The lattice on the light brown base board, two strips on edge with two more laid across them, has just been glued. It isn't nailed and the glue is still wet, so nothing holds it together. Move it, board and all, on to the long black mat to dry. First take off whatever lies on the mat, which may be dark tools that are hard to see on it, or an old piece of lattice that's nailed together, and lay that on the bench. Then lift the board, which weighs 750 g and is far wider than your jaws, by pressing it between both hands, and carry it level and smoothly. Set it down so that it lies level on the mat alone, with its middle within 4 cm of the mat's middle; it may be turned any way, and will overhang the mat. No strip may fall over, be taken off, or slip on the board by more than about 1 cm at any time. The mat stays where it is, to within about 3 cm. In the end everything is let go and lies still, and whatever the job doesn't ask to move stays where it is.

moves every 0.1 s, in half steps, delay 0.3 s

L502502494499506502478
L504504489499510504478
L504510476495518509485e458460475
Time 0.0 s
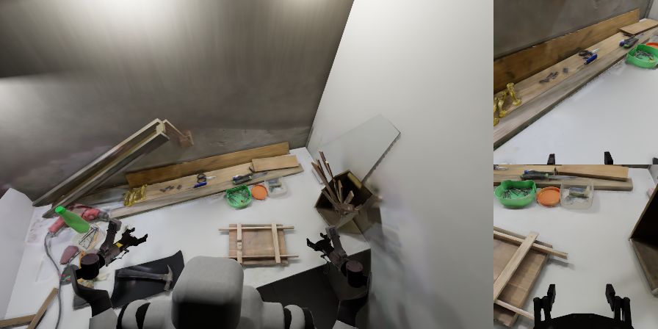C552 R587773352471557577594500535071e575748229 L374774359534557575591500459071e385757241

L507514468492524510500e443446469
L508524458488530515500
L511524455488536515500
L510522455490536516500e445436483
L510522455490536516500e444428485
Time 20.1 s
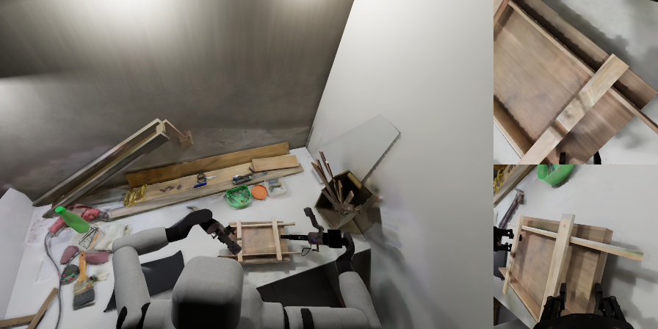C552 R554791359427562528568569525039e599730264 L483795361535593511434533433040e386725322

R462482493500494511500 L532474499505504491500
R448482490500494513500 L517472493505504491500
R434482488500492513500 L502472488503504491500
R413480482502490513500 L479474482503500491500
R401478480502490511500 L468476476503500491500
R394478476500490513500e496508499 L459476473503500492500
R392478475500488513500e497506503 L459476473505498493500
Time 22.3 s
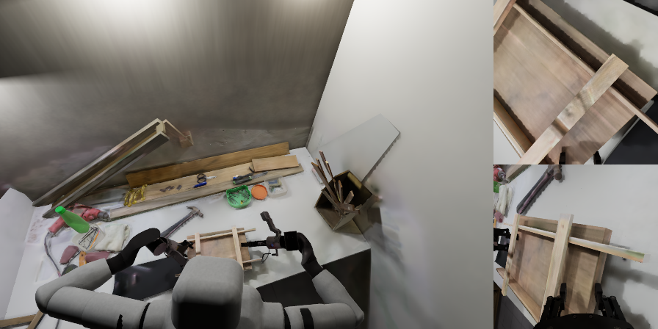C552 R499791349424563517564569535039e590742271 L428793340533593517445534424040e351706278

R399470467499488510500 L471484473503500491500
R396468464498488512500 L469486474503498492500
R392470462497488514500 L468486472503500492500
R397470462497488514500e465520532 L471486475501500492500
R397468462497486514500e467516535 L471486479501498492500
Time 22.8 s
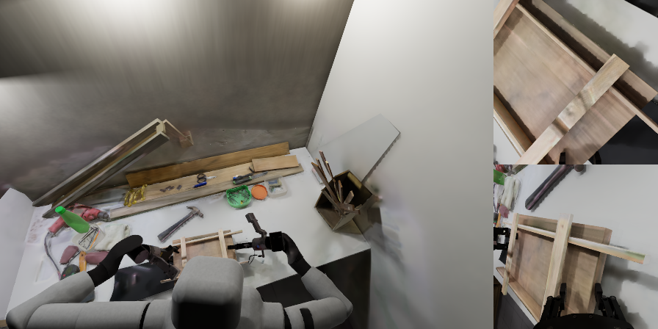C552 R483790346423563513563568537039e584747278 L412792334533592519449535421040e349696264

R397470462498486512500 L471486479503498491500
R399470461496488511500 L473488480503498491500e509458474
R398470458495488513500 L473488480503498491500e512458479
R394470459495486513500 L471486481503498491500
R400472459496486511500 L474486483503500491500
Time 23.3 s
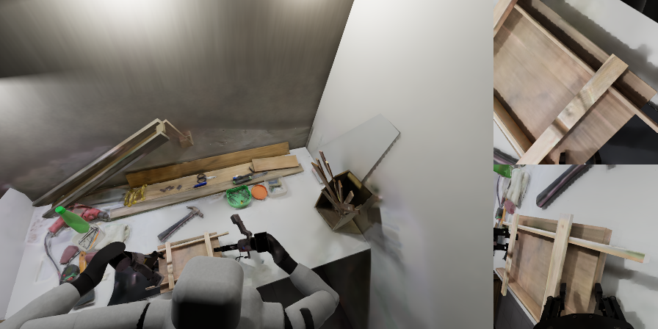C552 R466790343423563510561568541039e575752284 L396792328532593520452534419040e351686254

R401472457496488511500e451512532 L476488485504500489500
R397472455496488511500e448512533 L474490484504498489500
R403470457496486511500 L477490486503498491500
R401470457496486511500 L477488488505498491500
R399470456496488511500 L474488489506498489500
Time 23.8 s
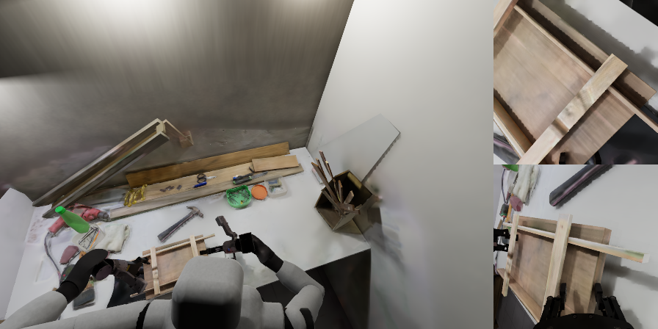C552 R448790340422563506559569543039e564756290 L380792321531593521456534417041e354678248

R403470456496488511500 L478490490504498489500
R403470456496486511500 L478490490504498489500
R399470456497486509500 L474490491506498489500
R405468456497488509500 L481490493506498489500
R408468455498488512500 L482490496506498489500
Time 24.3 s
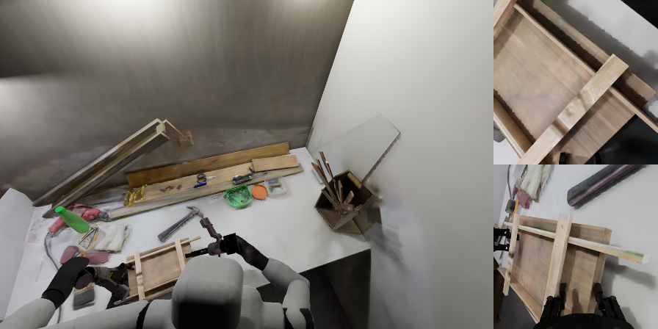C552 R432790337422562502556569546039e551758296 L364792315529593523459534415041e356675245

R405470456498488512500 L478490497507498487500e499496510
R416478456496488511500 L489502502507498487500e495502515
R434488460496490511500 L506514506504500489500
R457498466495492509500 L531524515504502489500
R467500467495492509500e492494510 L540524518506502489500
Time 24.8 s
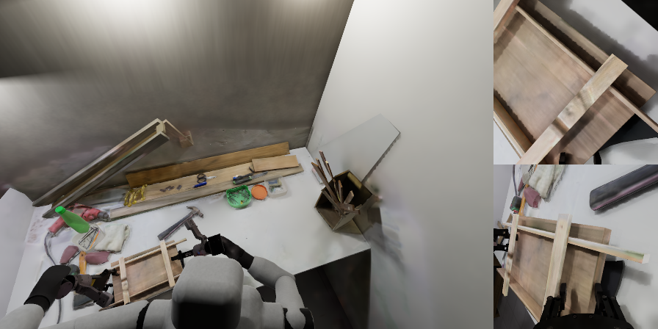C552 R416791334421562499553569548039e540758299 L349792309528593525464534413041e356674245

R470492470497494509500e498492512 L543516522507504487500
R473486469497494509500 L545508524507504487500
R475484470496494511500 L546508525507504487500
R475486470497494509500 L546510525507504487500
R478488471495494507500 L543506523507502487500
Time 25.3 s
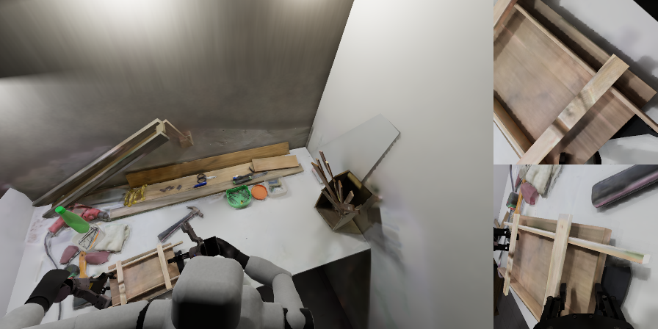C552 R413796333422562498554569549039e537757301 L347799308528593524464533413041e354677248

R482488473495494507500 L540500520504502489500
R486486478496494505500e500492511 L527496514503502492500
R492488487499496504500e504490512 L516494510504502495500
R496490492499498502500 L507492509503500497500
R501492498500500500500 L499492504501500498500
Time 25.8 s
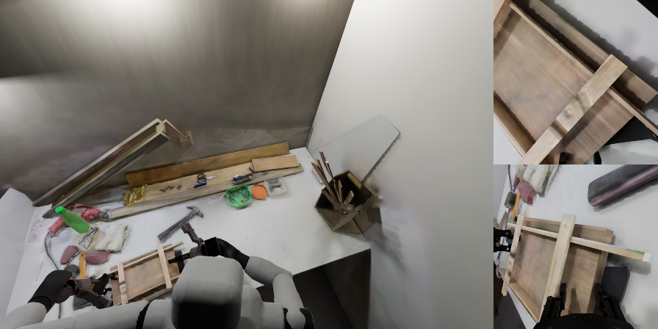C552 R414798333421562498553570548039e538757301 L347801308528593524464533413041e353678249

R506486500 L492488499
R513482505 L486484497
R514472507 L482472496
R513464507 L484462498e510472495
R509450503 L485450499e513466492
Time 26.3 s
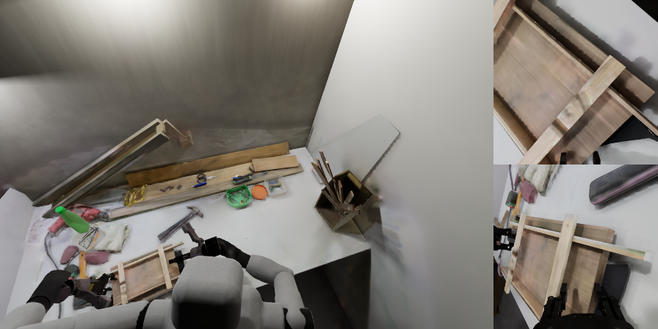C552 R415796333421562497553570548037e539756303 L346800307530593524464534413038e354677249

R509442505 L489442496
R507448505e509486516 L490450499
R505458504e509486516 L494460500
R506480502 L500478500
R500492500 L499490502
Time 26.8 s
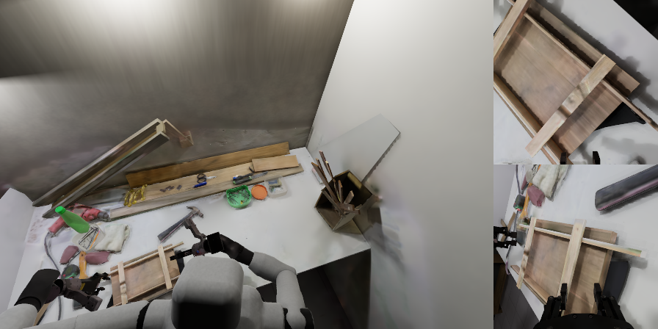C552 R418785334421562497553570548037e542755304 L343789306529593524464534413038e356672247

L501496503
L501496503
hold
hold
hold
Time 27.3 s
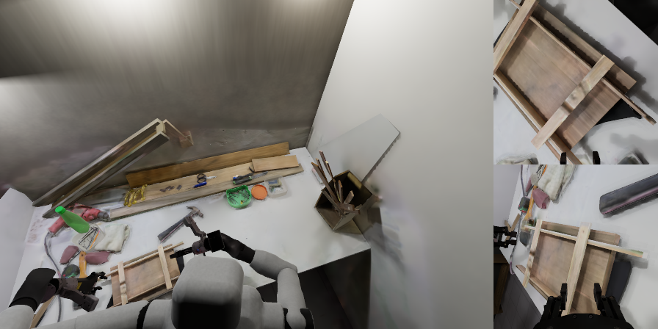C552 R418783335421562498553570548037e543753306 L343786306529593524464534413038e358670246

hold
hold
hold
hold
hold
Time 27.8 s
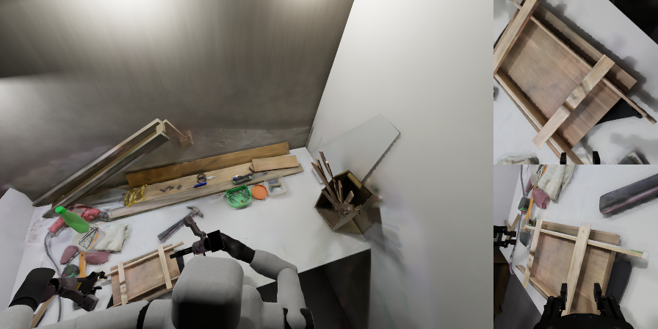C552 R418783335421562498553569548037e543753306 L343786306529593524464534413038e358670246

hold
hold
hold
hold
hold
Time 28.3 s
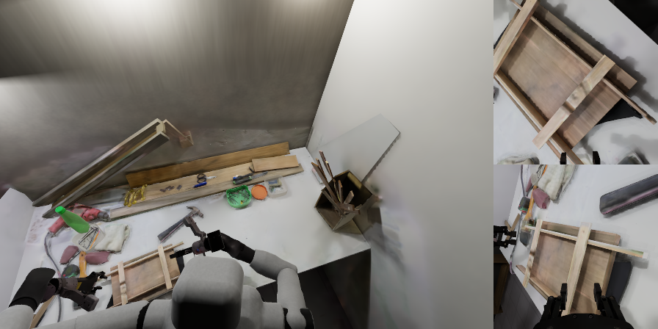C552 R418783335421562498553570548037e543753306 L343786306529593524464534413038e358670246

done
